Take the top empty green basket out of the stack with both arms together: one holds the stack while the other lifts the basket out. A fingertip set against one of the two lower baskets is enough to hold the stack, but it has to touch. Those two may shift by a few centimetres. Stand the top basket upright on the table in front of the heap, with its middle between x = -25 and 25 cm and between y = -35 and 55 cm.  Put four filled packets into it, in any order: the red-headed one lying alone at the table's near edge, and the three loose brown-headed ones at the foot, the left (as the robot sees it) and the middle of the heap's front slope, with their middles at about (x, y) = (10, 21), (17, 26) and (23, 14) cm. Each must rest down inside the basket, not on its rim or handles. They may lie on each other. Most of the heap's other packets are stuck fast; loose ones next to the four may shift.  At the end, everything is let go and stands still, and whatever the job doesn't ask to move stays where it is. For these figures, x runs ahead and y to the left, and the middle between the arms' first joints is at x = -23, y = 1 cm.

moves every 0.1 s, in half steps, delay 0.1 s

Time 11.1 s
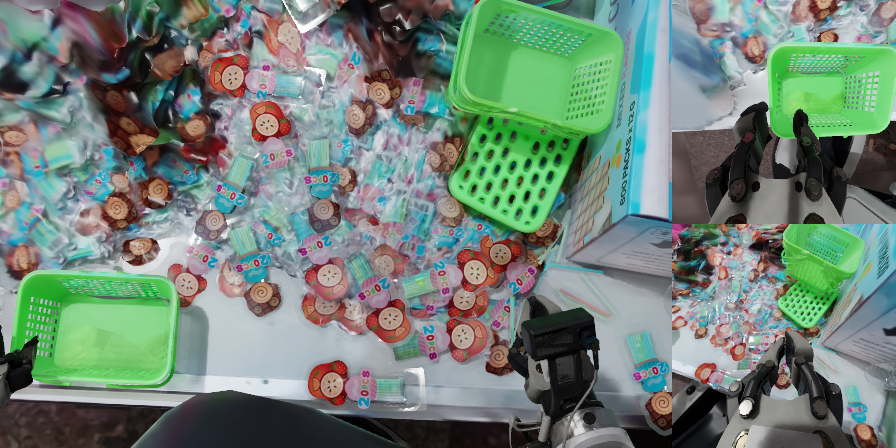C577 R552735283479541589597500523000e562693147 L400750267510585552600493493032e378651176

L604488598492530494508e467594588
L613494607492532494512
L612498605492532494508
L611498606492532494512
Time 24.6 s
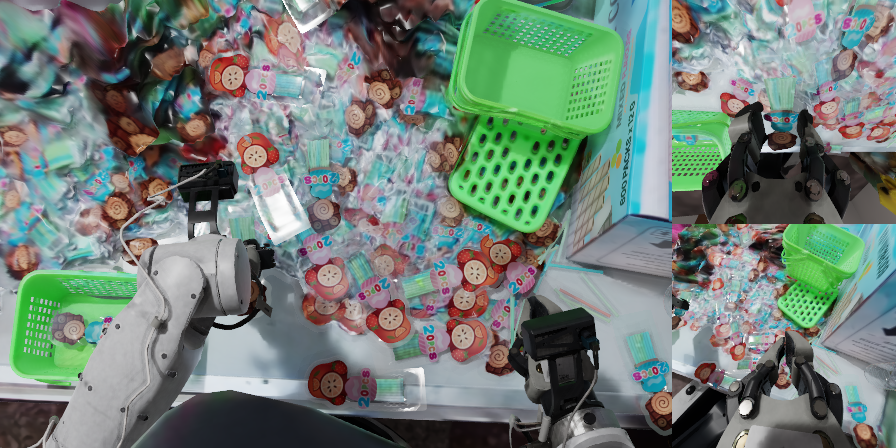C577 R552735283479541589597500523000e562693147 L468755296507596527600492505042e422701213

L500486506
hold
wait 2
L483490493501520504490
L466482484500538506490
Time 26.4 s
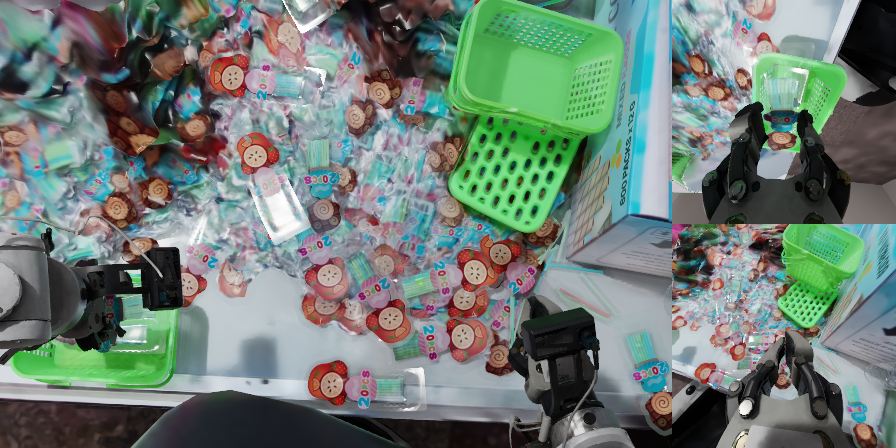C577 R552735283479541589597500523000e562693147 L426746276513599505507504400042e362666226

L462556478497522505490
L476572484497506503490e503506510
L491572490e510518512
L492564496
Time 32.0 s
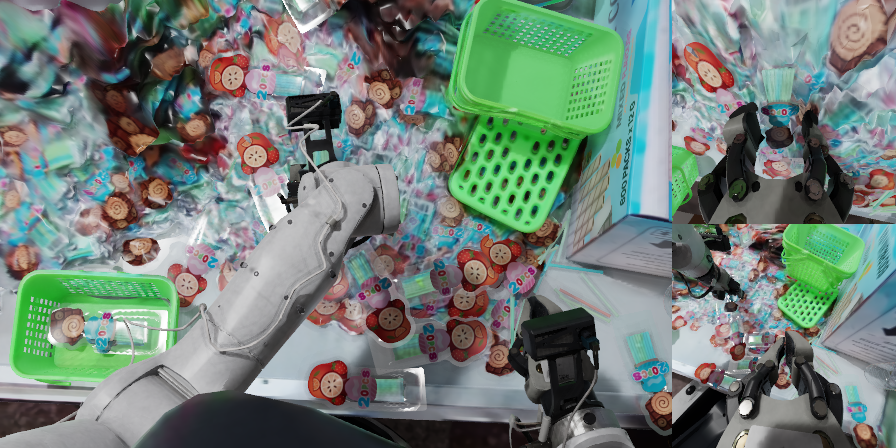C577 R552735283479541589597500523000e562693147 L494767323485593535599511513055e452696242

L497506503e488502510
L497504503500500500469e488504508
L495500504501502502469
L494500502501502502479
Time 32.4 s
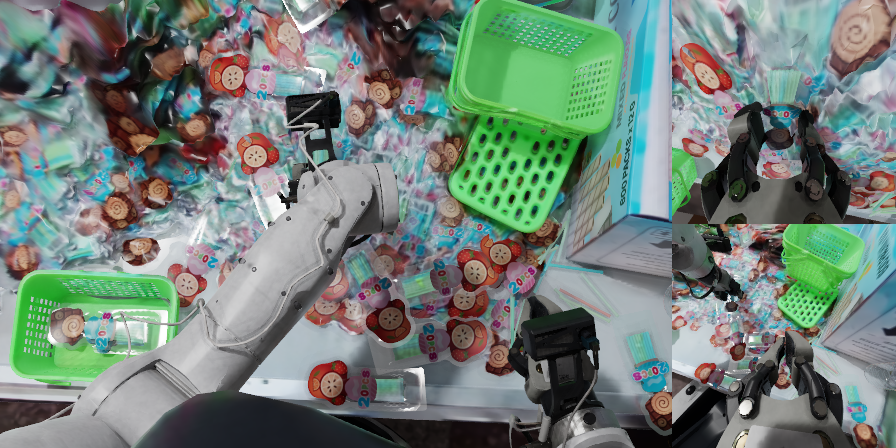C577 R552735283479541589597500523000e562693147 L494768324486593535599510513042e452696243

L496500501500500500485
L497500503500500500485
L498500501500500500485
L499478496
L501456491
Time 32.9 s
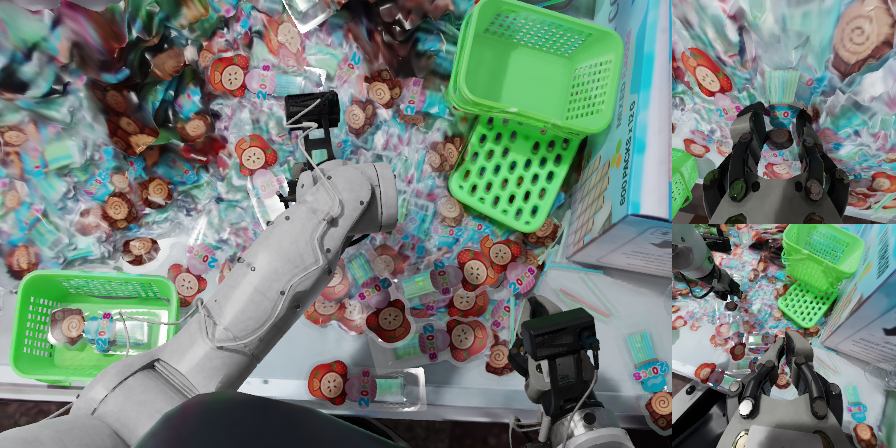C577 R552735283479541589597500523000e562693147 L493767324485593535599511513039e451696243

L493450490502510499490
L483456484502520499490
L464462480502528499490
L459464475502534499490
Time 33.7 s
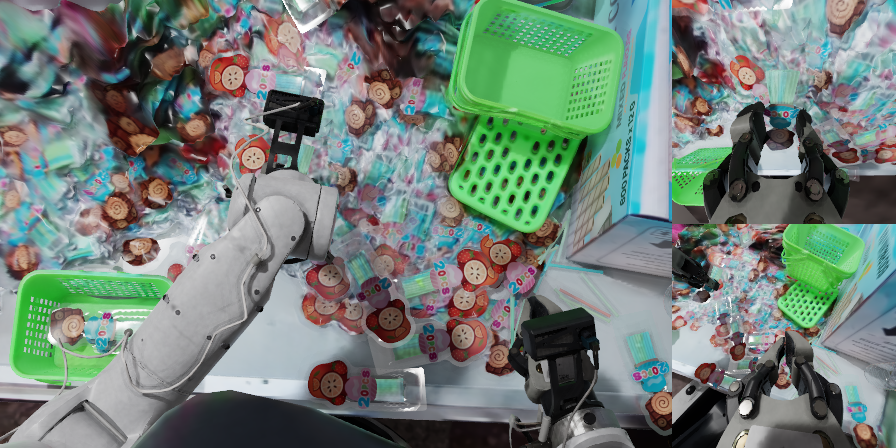C577 R552735283479541589597500523000e562693147 L483753317497592538598510483039e434702235

hold
hold
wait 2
L483492486496514501490
L464486473495526504490
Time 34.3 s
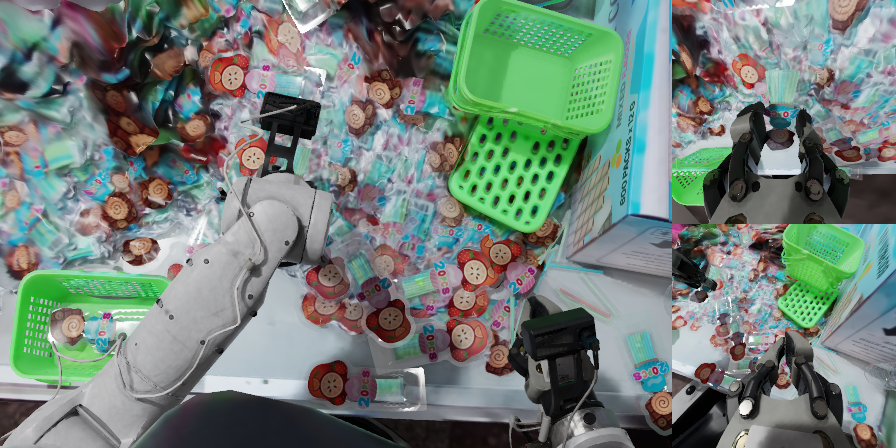C577 R552735283479541589597500523000e562693147 L482752316498593538597510480039e431702234

L429476455492542507490
L412470439487556506490
L394474437488560508490e297456540
L389480432487560510490e292432546
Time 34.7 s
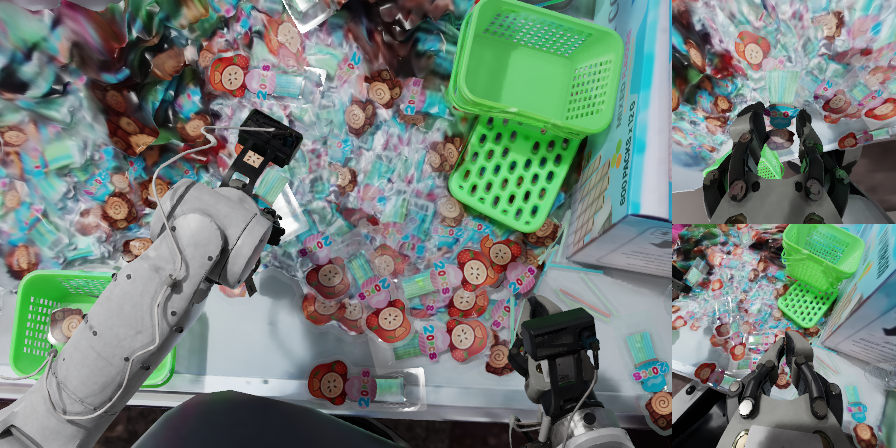C577 R552735283479541589597500523000e562693147 L470748306508595530585509449039e413701231

L374488432490566514490e320416520
L386496429488564510490
L385504427488562510490
L387504426488562510490e379372502
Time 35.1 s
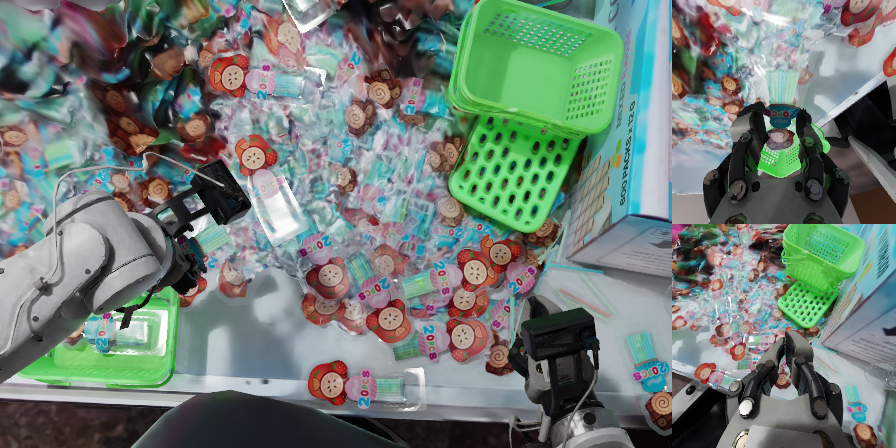C577 R552735283479541589597500523000e562693147 L447745291513598516552507415039e378684235

L384506425487562510490e390354516
L383506426487564510490
L400516435488552510490
L416526445490540509490
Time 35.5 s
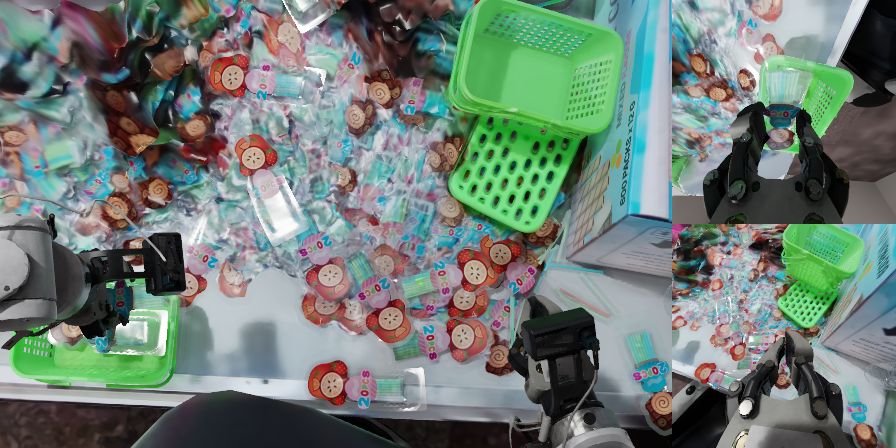C577 R552735283479541589597500523000e562693147 L426746278513599502511501401038e360660236

L449550465493520504490
L469570482495504504490
L489568491
L497560497
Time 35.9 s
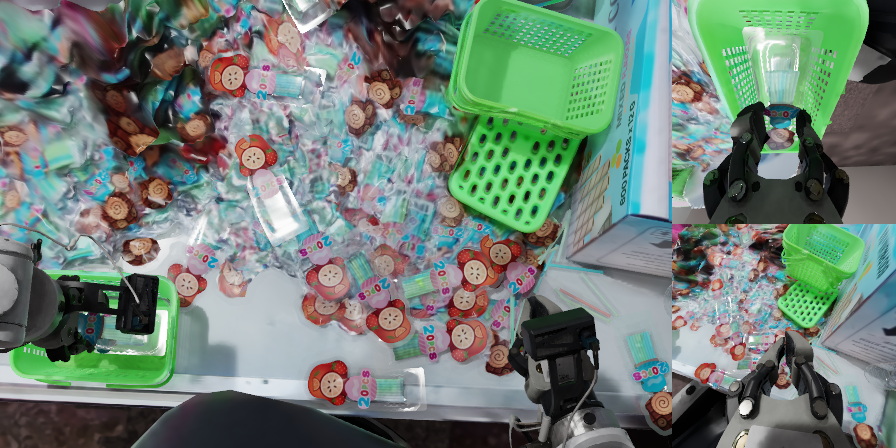C577 R552735283479541589597500523000e562693147 L417757272509600497497497400038e358656235

L500550500
L500546500
L501528502500500500514
L501512502500500500514
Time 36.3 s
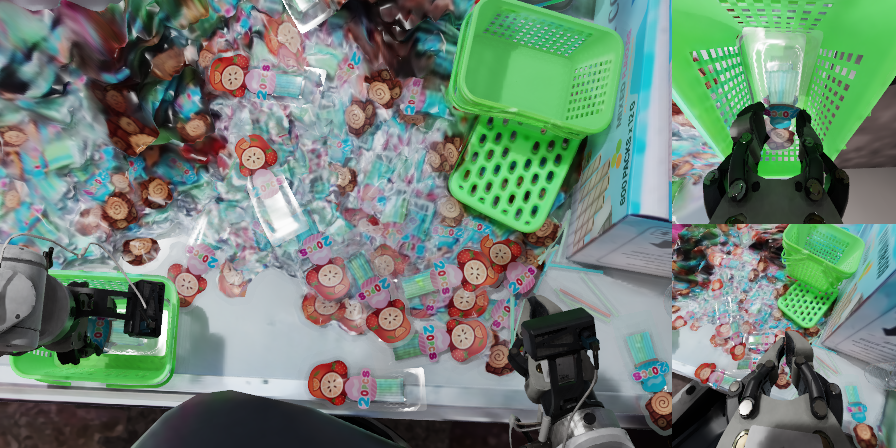C577 R552735283479541589597500523000e562693147 L416766271510599497497497400039e360663233

L501502504500500500511
L499502503
hold
hold
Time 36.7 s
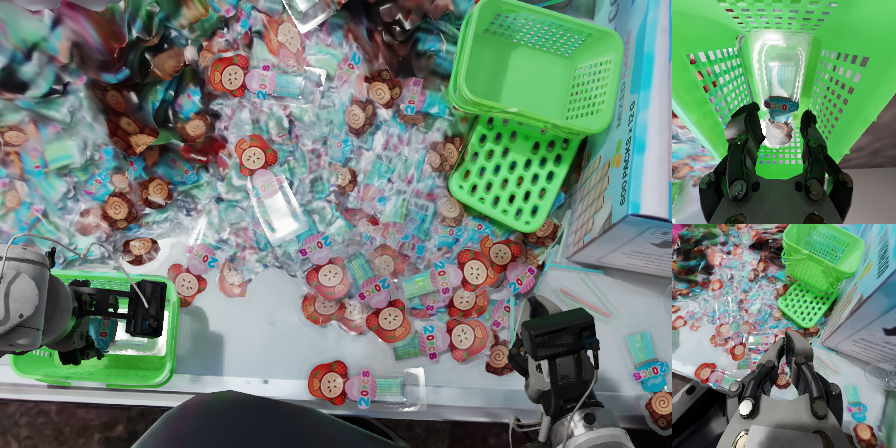C577 R552735283479541589597500523000e562693147 L416767272510599497497497400051e361663233

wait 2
L502468499
L506438498
L509408501
L512396498
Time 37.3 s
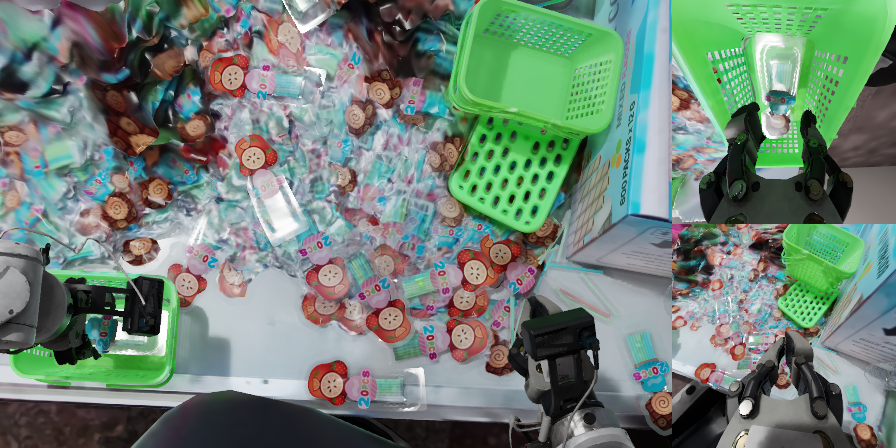C577 R552735283479541589597500523000e562693147 L417759271510599496499496400051e359659235

L548426493504502499500
L583462485505502494500
L621486477503500489506
L633496477505500488506
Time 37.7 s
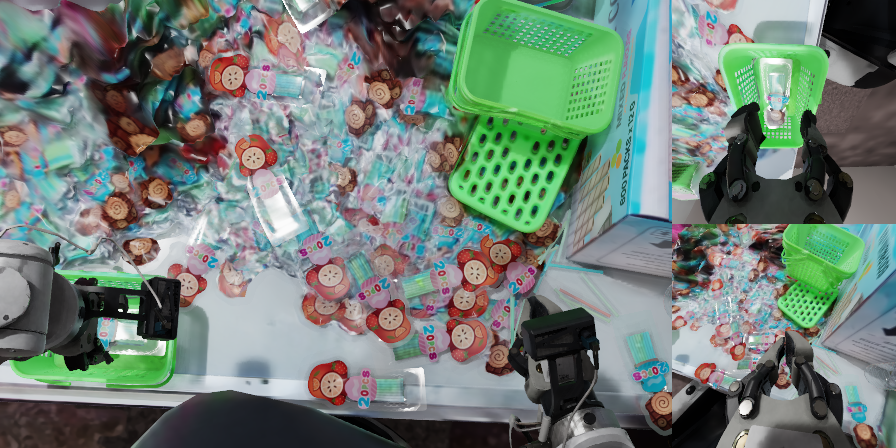C577 R552735283479541589597500523000e562693147 L428747269511599498499498400052e359658237

L642502479505500488507
L642502477505500488500
L635508477503500489500e582590514
L624514476501500491500e582574522
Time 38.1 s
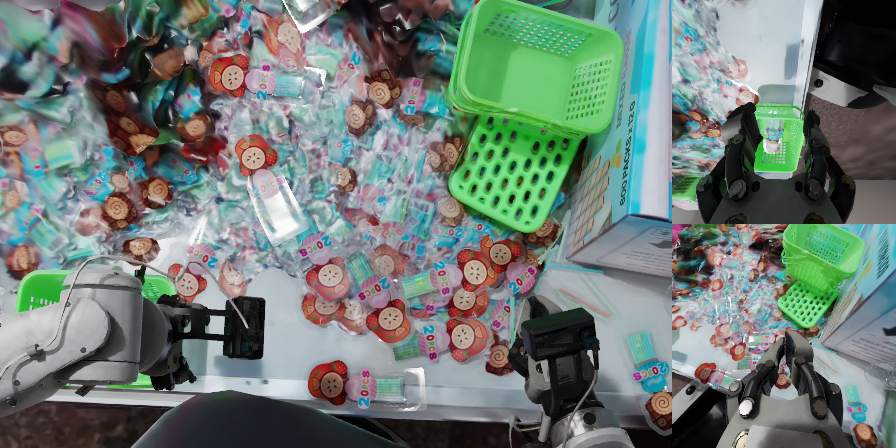C577 R552735283479541589597500523000e562693147 L454748264517598501499501400059e373680235

L610522483
L605528480
L598534480
L597536480e582536521
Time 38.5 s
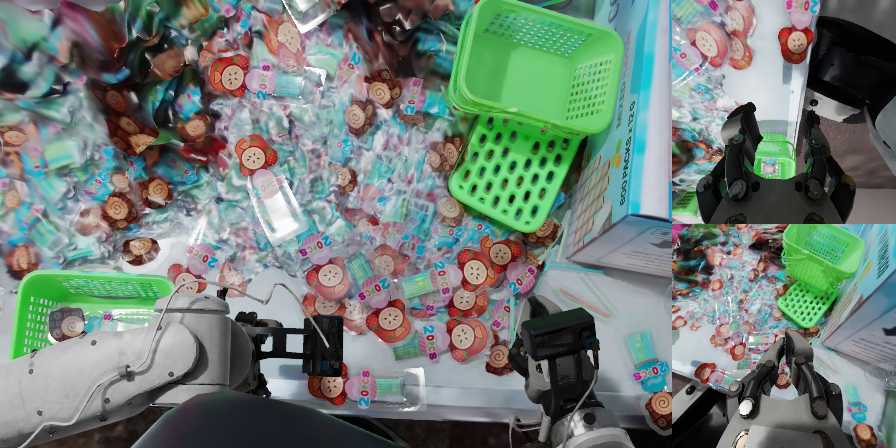C577 R552735283479541589597500523000e562693147 L476753260520598502499502400059e390693237

L595536481e581528525
L596536485502500499500
L597536482
L595538481
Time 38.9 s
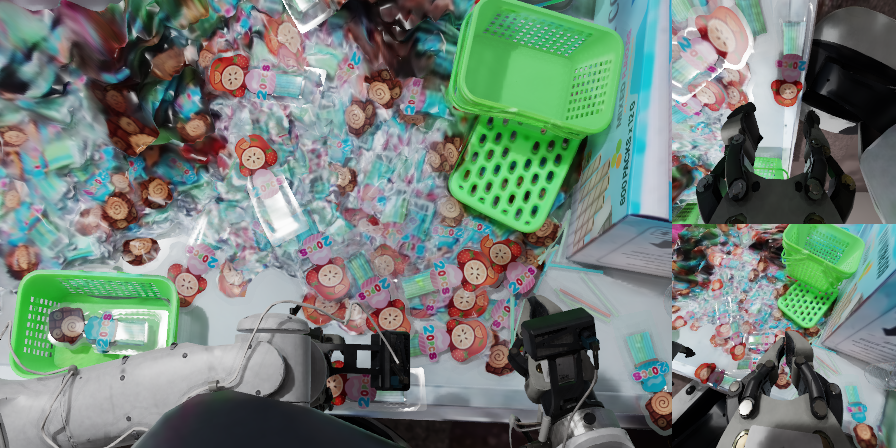C577 R552735283479541589597500523000e562693147 L495760256520598502500502400059e407699240

L577530486
L560524490e554502512
L530512497e525500513
L510504499
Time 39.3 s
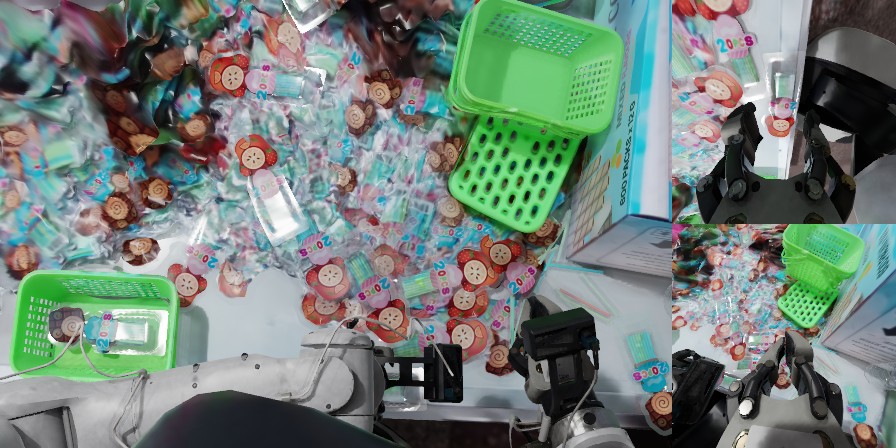C577 R552735283479541589597500523000e562693147 L509766254520598502500502400059e420702241

hold
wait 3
L488512502501500497500
L473524502
L463530501
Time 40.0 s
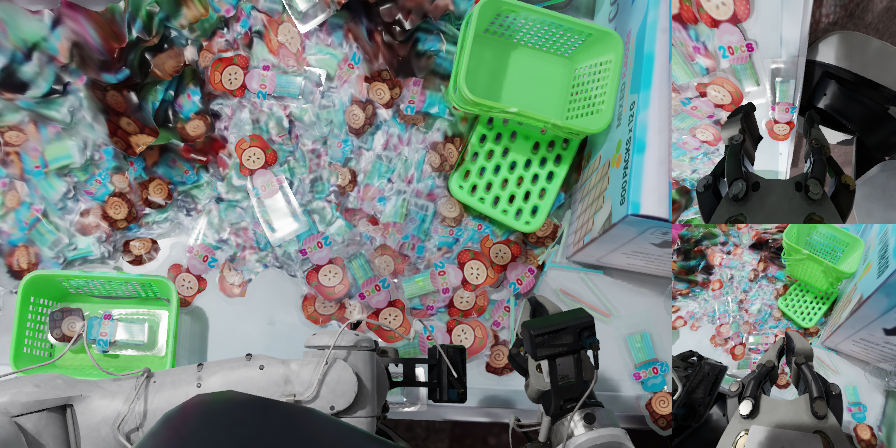C577 R552735283479541589597500523000e562693147 L509767254522598502500502400059e420701241

L468526499
L485526500
L496532499
L502528499
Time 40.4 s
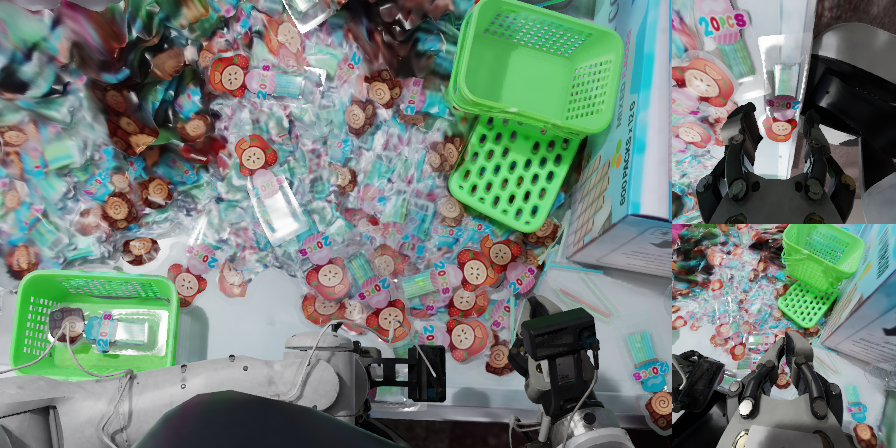C577 R552735283479541589597500523000e562693147 L505773254522598503500503400059e416701241

L502522499
L503514501e501498510
L503510501e501498510
L501506504
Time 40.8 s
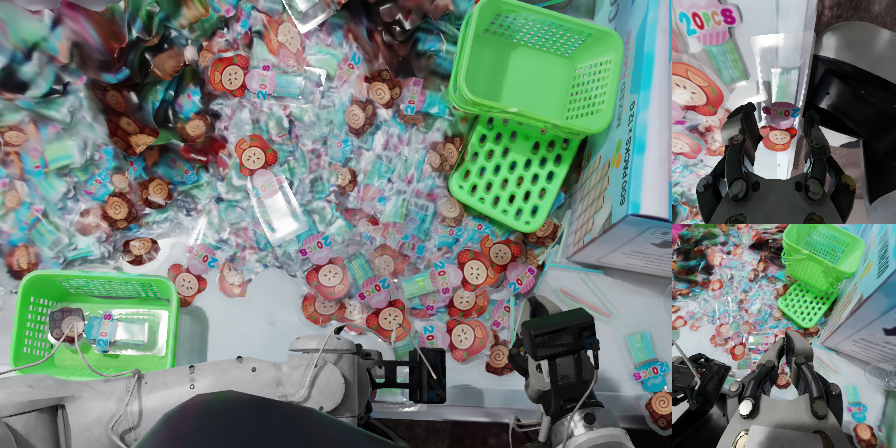C577 R552735283479541589597500523000e562693147 L505777253521598502500502400059e417701241

L497508503
L498504501502500499466
L500502500502500499466
L500500500500500500477
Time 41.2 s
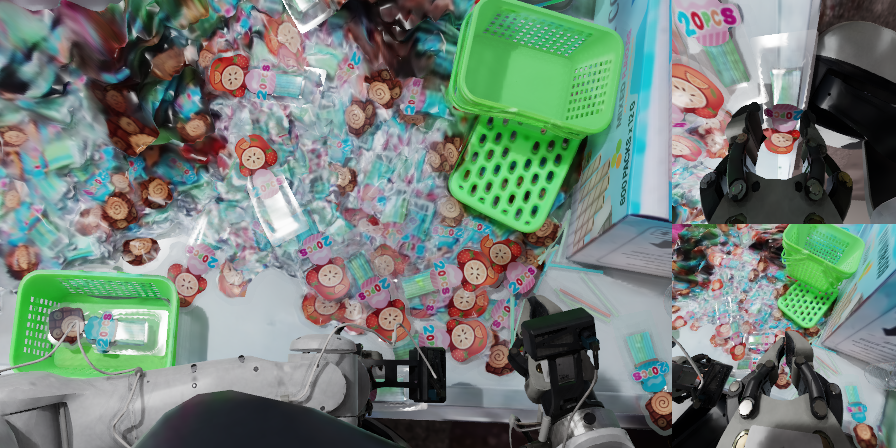C577 R552735283479541589597500523000e562693147 L505778254521598503500503400045e418701242

L498500501500500500484
L498500501500500500484
L498500501500500500484
L496478499
L494456500
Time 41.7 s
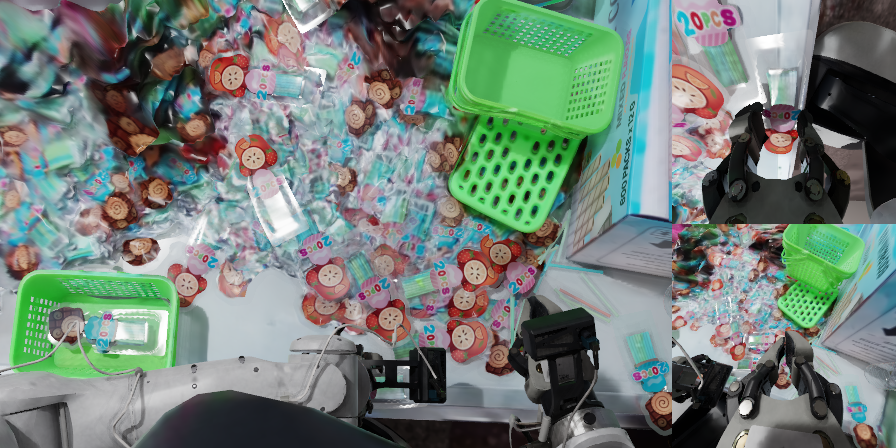C577 R552735283479541589597500523000e562693147 L505777254521598503499503400042e417701242

L484438503499502498490
L473430506
L460424512500506500490
L455420512500508500490e449480531
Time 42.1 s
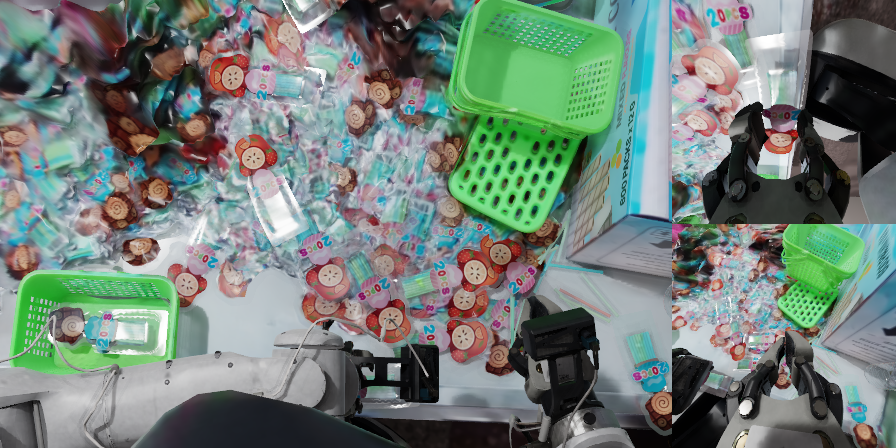C577 R552735283479541589597500523000e562693147 L501765254521598502498502400042e412700243

L459430515e452478536
L467440515504504499490
L483468507
L495488504
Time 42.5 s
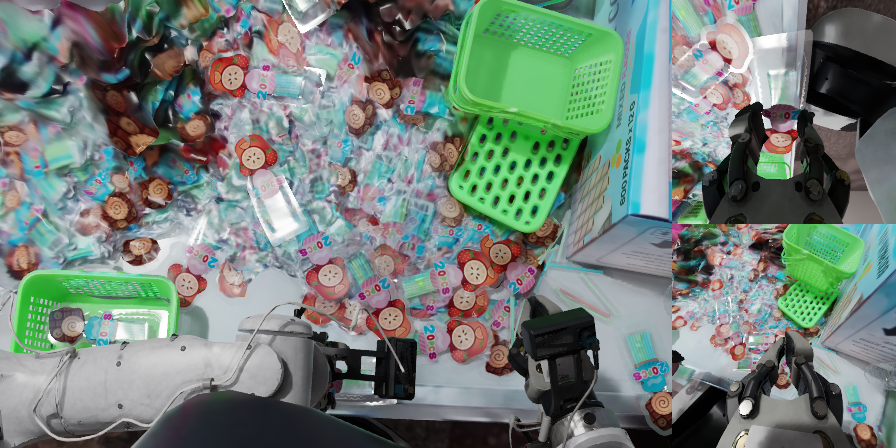C577 R552735283479541589597500523000e562693147 L493753256521598501494503400042e404697248

hold
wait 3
L469490508
L438480515
L402474522500502500490
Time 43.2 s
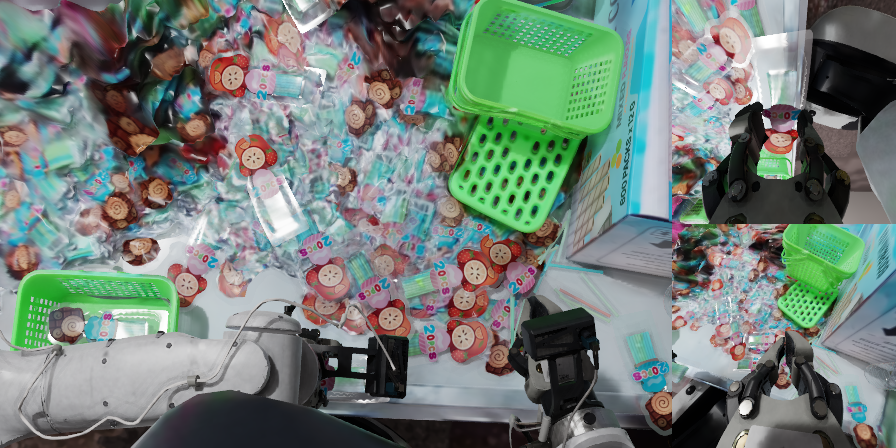C577 R552735283479541589597500523000e562693147 L489751257521598502494503400042e399694249

L384468524e384420530
L370476528501502502490e377396530
L368484535
L367496531501502504490
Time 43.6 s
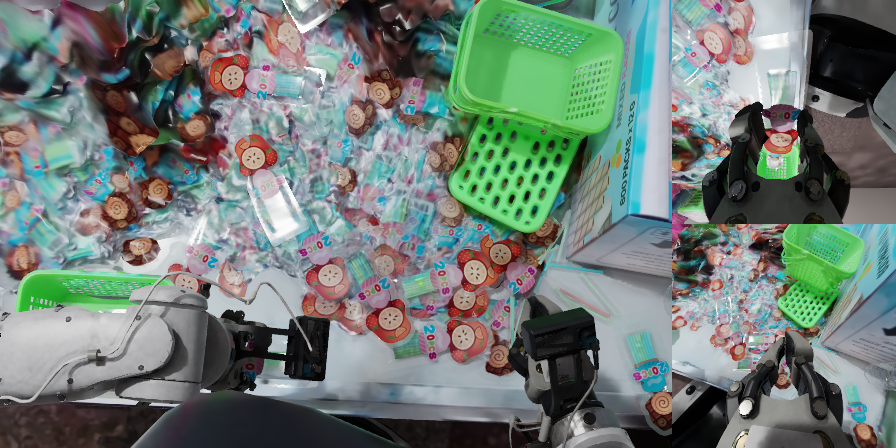C577 R552735283479541589597500523000e562693147 L466746262522598501492502400042e377678252

L362502528
L362504526499502504490
L360504527
L365508525
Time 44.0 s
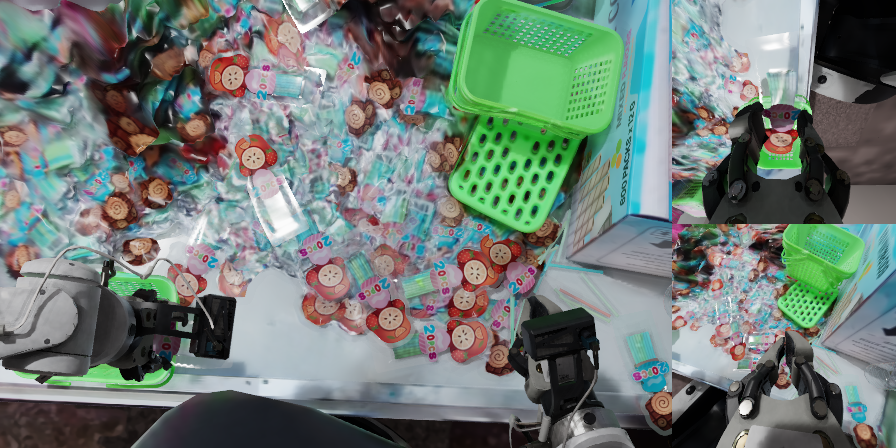C577 R552735283479541589597500523000e562693147 L441745268522598500491502400042e361651253

L365514525500502506490
L405540517
L440564508
L479568498
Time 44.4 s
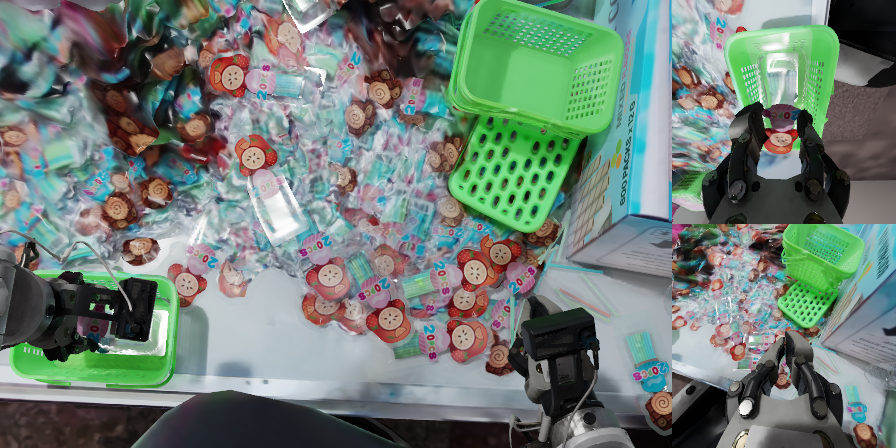C577 R552735283479541589597500523000e562693147 L420750273520598501489503401042e358633255

L489564497
L499556496
L499552496
L499532498499500498514
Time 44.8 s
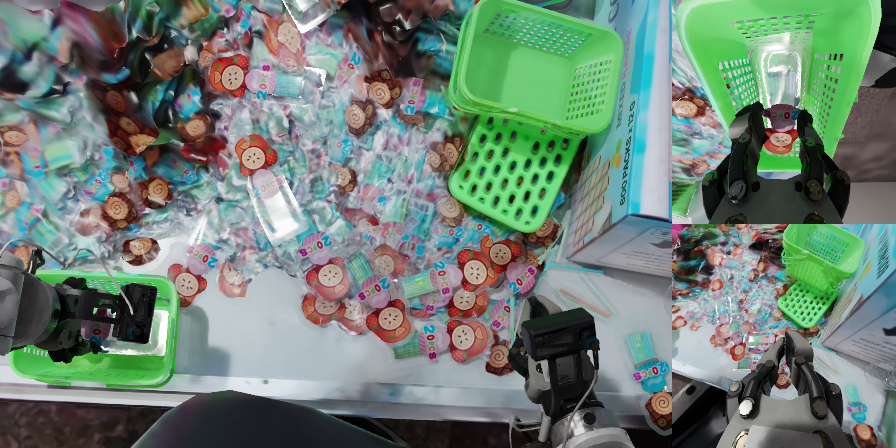C577 R552735283479541589597500523000e562693147 L418762272519598500489502401042e358643253

L500514500499500498514
L500504500500500500512
hold
hold
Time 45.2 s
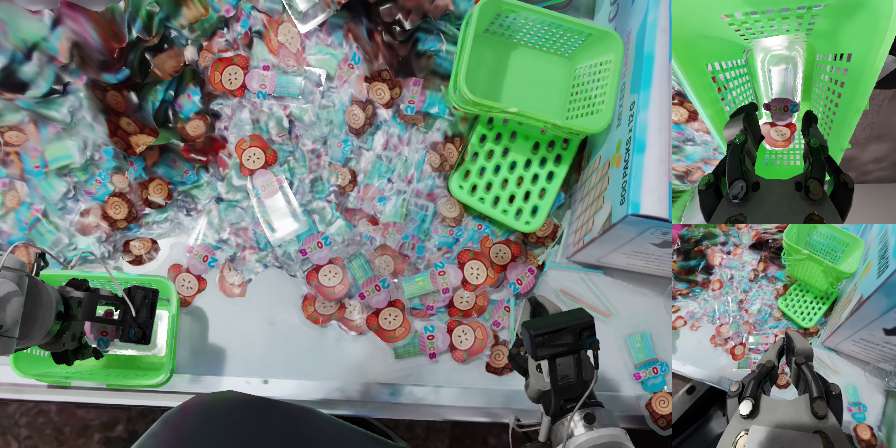C577 R552735283479541589597500523000e562693147 L418765272520598500489502401054e359645252

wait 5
R500500500500500500540 L500470500
R500500500500500500540 L500438500
R500500500500500500540 L498410507
R500500500500500500540 L497402509499500498500
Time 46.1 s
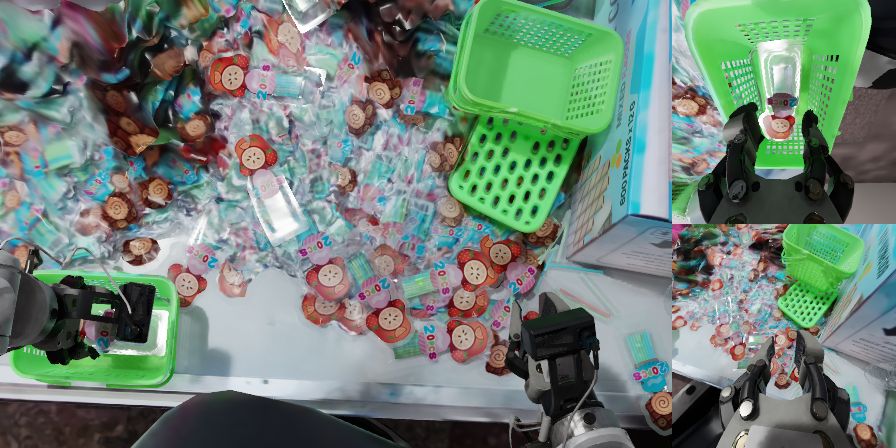C577 R552735283479541589597500523034e562693147 L418757272520598500490502400055e358638254

R500500500500500500539 L488420548501492489511
R500500500500500500526 L476442585502486480511
R500500500500500500511 L462460612504484478517
L459466617504482478512
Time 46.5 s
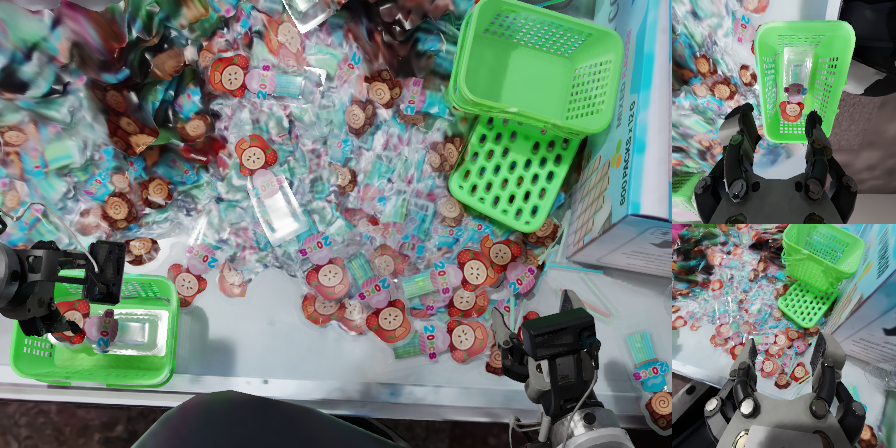C577 R552735283479541589597500523078e562693147 L416744280529596500496501400064e360622257

L467474594503484484512
L475482568503488489506
L489490533500494494500
L496496514
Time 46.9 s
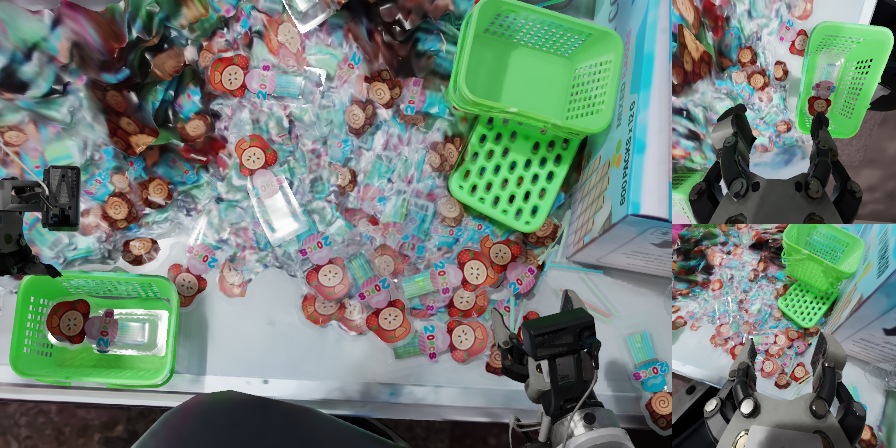C577 R552735283479541589597500523080e562693147 L410739298541591505507503400079e360620257

hold
hold
hold
hold
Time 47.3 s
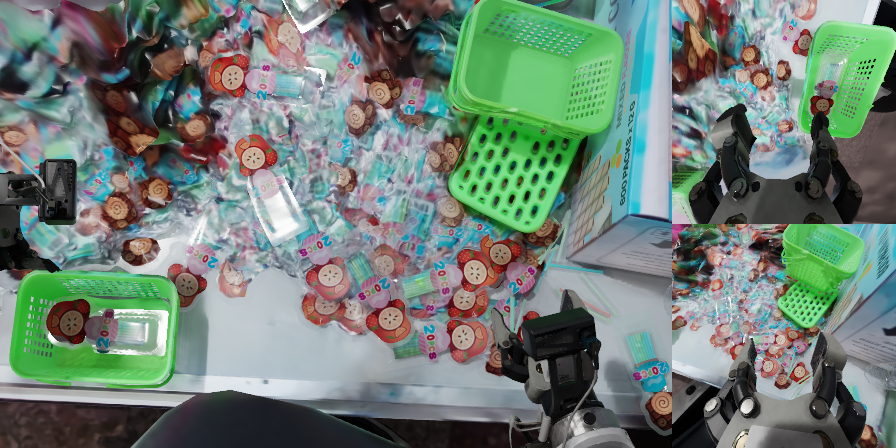C577 R552735283479541589597500523080e562693147 L409738299541591505507503400079e360620257

hold
hold
hold
hold
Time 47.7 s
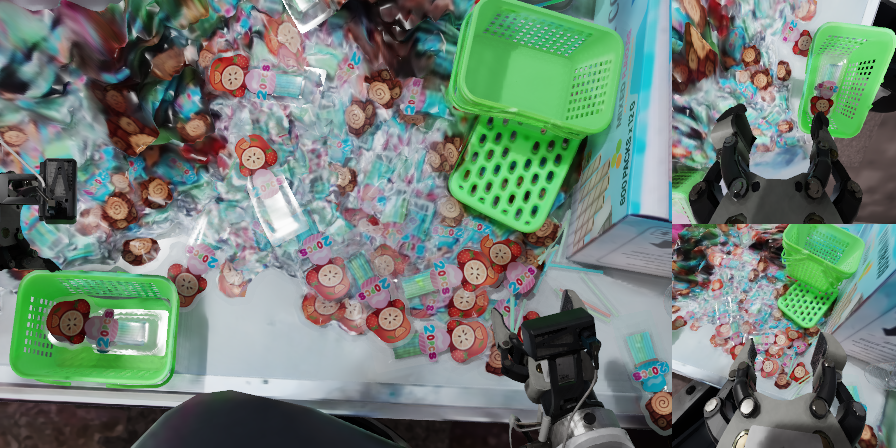C577 R552735283479541589597500523080e562693147 L410738299541591505507503400079e360620257

hold
hold
hold
hold
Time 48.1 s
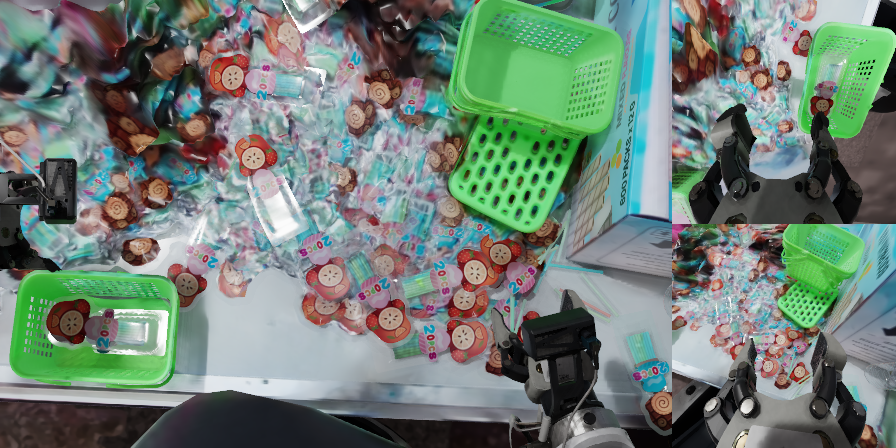C577 R552735283479541589597500523080e562693147 L410738299541591505507503400079e360620257

hold
hold
hold
hold
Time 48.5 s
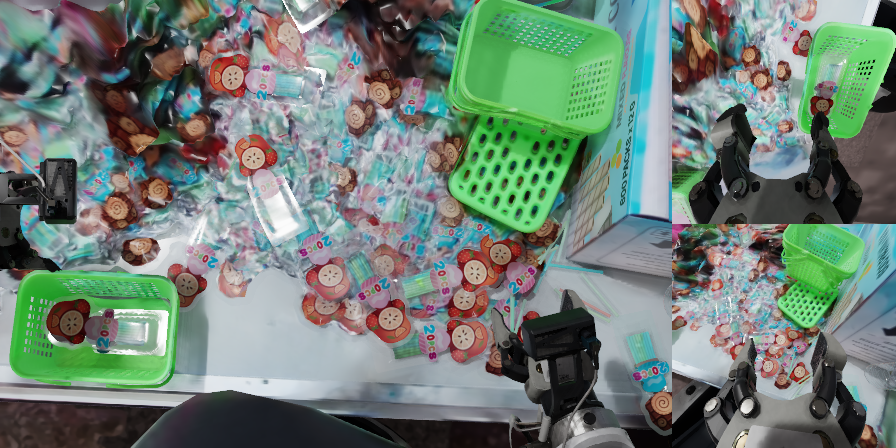C577 R552735283479541589597500523080e562693147 L410738299541591505507503400079e360620257

done
